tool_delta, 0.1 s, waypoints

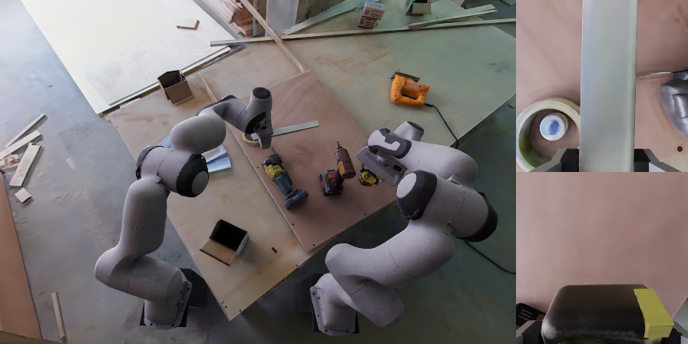R 509 1081 537, -31 91 -28, 68 0 -74, 68. L 29 1071 732, 0 100 0, 28 0 -96, 32. Camera 1224, 2 89 45, 100 -2 0

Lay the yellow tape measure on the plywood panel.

R510491530504498509459 L500501499500500500468
